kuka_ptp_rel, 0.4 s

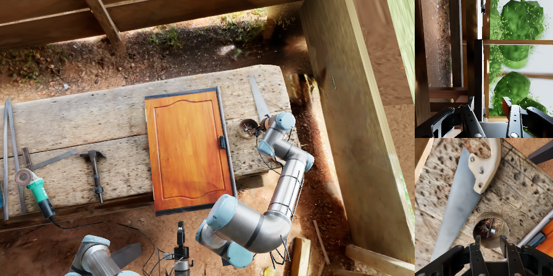R joints 49 -75 104 -124 -76 -73, 562 -585 140, 22 14 -96, -55 84 0, 40. L joints -30 -50 117 -68 -23 -89, 165 -107 32, 99 -13 0, 0 -1 100, 57. Camera 227 -255 1457, 24 -4 -97, -18 -98 0

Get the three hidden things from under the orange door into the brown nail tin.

R: GRIP(40.0)
L: PTP_REL {A1 -0.08, A2 -0.16, A3 0.04, A4 0.13, A5 -0.08, A6 0.00}
L: GRIP(55.9)
